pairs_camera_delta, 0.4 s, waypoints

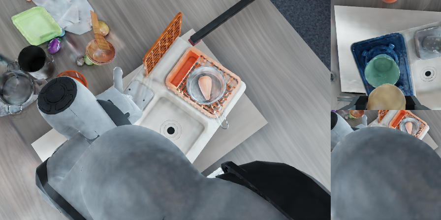R -125 76 917, 16 35 92, 76 -64 11, 35. Camera 1122, 0 -18 -98

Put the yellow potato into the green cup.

position x=-12 y=-3 z=+19 rotation rx=+3.3 ry=-1.8 rz=+3.5 grip=-4
